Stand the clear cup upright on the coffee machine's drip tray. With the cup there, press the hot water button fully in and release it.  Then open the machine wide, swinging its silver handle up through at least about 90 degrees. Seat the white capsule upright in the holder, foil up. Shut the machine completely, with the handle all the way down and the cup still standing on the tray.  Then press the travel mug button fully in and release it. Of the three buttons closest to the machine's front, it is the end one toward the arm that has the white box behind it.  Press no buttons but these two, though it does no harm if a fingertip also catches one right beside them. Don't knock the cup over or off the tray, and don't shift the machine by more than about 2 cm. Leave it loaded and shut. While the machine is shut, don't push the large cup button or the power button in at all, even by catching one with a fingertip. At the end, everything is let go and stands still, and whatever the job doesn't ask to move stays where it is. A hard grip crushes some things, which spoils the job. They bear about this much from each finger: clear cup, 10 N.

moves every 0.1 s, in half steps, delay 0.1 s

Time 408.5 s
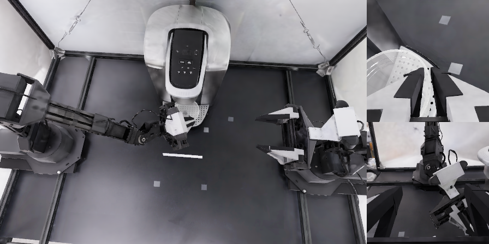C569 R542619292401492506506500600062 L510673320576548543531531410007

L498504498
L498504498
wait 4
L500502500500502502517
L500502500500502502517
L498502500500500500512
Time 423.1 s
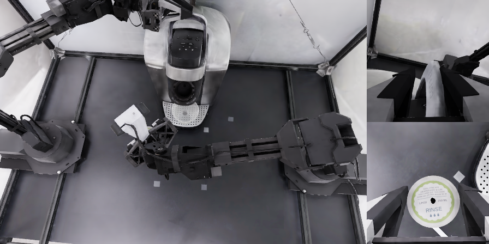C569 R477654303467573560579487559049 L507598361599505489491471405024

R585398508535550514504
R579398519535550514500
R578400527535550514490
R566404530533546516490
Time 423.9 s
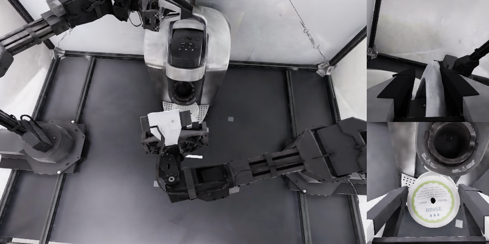C569 R498629308497546589598486510049 L507598361599505489491471405024

R509478507506506504490
R504484504504502504490
R502486506
R502486506504502504504
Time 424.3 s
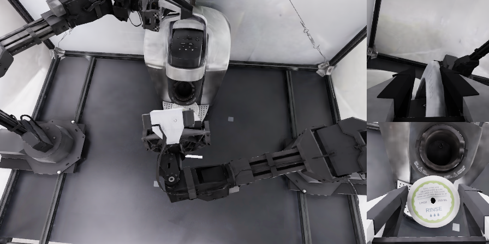C569 R499627308499544590599487507049 L507598361599505489491471405024

R502486504
R502488504502502504490
R500492502
R500492502
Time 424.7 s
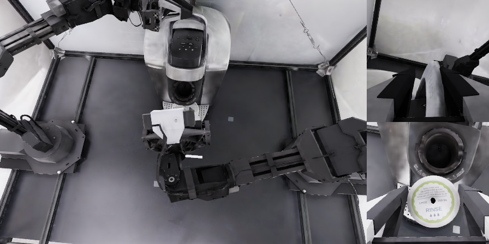C569 R499627309500542591599487506049 L507598361599505489491471405024

R500492500
R500494500500500500504
hold
R500500500500500500490
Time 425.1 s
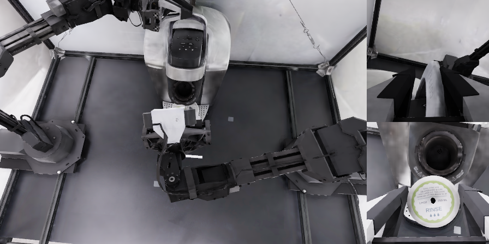C569 R499626309499542591599488506049 L507598361599505489491471405024

hold
hold
R503490510508500497490
R505480520516500497504
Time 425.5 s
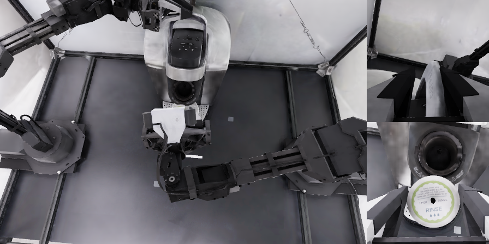C569 R499625309499541591599489506049 L507598361599505489491471405024

R509474538520500497500
R510476551520500497490
R508484558514502497490
R508492558510502495490
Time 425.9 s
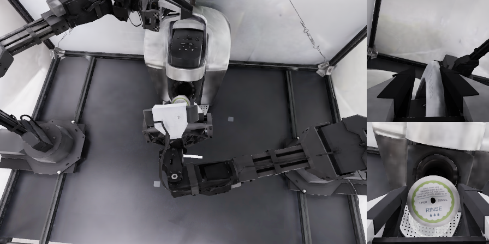C569 R500620314498533595599488506049 L507598361599505489491471405024

R506500536506502496490
R505504520504500496504
R502506506
R502506502500500498490
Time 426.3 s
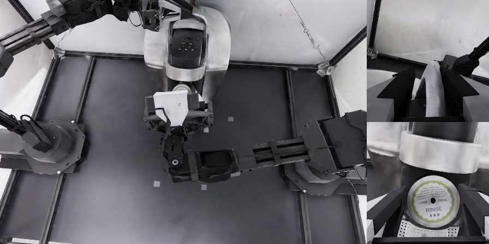C569 R500619319499530596599488505049 L507598361599505489491471405024

R502508502
R502508502
R502508502
R502504502500500498504
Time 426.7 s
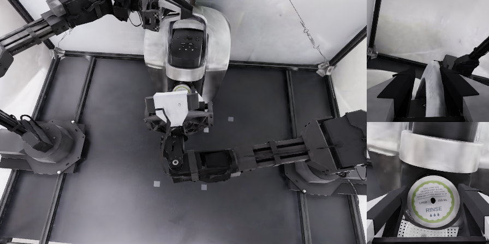C569 R501619320499529596599487505049 L507598361599505489491471405024

hold
R500502502500500500490
hold
hold
